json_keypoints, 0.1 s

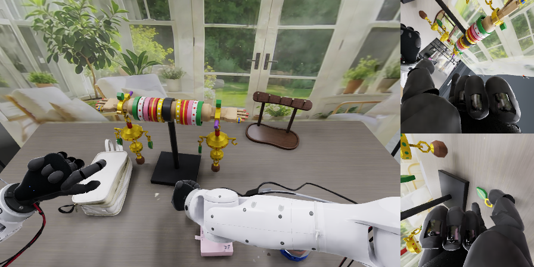R 451 21 55, 31 -24 -92, -61 -79 0, 34, tips -22 -128 207, -9 -166 201, -10 -117 108, 4 -115 106, 15 -113 97. L 395 232 281, 48 -73 -48, 20 -44 87, 48, tips -29 129 200, -12 177 193, -8 129 111, 4 125 96, 20 119 86. Camera 87 -21 690, 73 2 -68, 2 -100 -1
{"right": {"points": [413.3, 49.1, 165.7, 467.0, 42.0, 55.3, 434.1, -0.4, 55.1], "thumb": [-21.6, -128.3, 207.3], "index": [-9.2, -165.9, 201.0], "middle": [-9.6, -117.4, 108.1], "ring": [4.3, -115.4, 106.5], "little": [15.2, -112.7, 96.5]}, "left": {"points": [337.6, 320.2, 338.5, 402.1, 217.0, 310.6, 388.5, 247.5, 250.8], "thumb": [-28.8, 129.3, 200.2], "index": [-12.4, 177.2, 192.8], "middle": [-8.2, 128.7, 110.9], "ring": [4.3, 125.2, 96.4], "little": [20.3, 118.6, 86.3]}}

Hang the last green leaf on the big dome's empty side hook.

{"right": {"points": [416.6, 48.7, 162.9, 465.2, 43.6, 50.2, 432.9, 2.6, 50.2], "thumb": [-21.8, -128.1, 207.4], "index": [-9.4, -166.2, 201.2], "middle": [-9.7, -117.5, 108.0], "little": [15.1, -112.8, 96.4]}, "left": {"points": [337.6, 320.3, 338.6, 402.2, 216.8, 311.5, 388.4, 247.8, 250.4], "thumb": [-28.3, 129.5, 200.1], "index": [-12.0, 176.6, 192.6], "middle": [-8.1, 128.7, 111.0], "ring": [4.3, 125.1, 96.5], "little": [20.2, 118.7, 86.2]}}
